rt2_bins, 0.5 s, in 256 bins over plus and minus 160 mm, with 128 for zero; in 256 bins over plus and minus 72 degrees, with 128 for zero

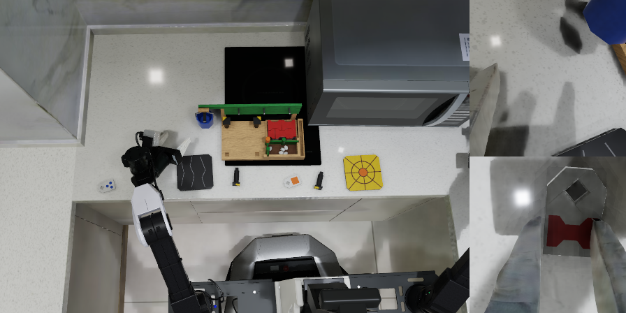R 407 -547 28, 24 -6 -97, -11 -99 3, 31. L 494 387 75, 79 -49 -36, -35 -85 39, 79. Camera 59 219 1336, 28 -1 -96, -3 -100 0

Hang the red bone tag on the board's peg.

0 131 223 145 106 113 139 255 97 182 123 121 185 190 53
